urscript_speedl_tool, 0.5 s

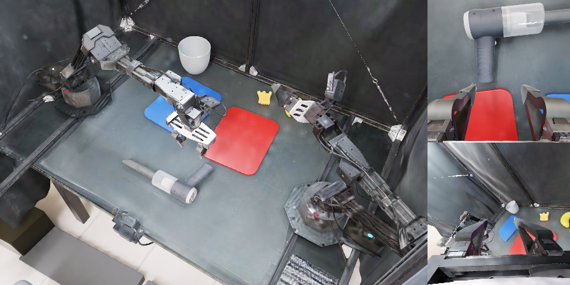R 189 776 744, -50 2 86, 64 68 36, 62. L -62 964 675, 4 100 3, -81 2 59, 62. Camera 1093, 0 81 59, 100 0 0

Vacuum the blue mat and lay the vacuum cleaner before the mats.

speedl(in_tool([0.000, 0.000, 0.000, 0.00, 0.00, 0.00]), a=5) # right
rq_move(0) # right
speedl(in_tool([0.000, 0.008, -0.010, 0.00, 0.00, 0.00]), a=5) # left
rq_move(2) # left
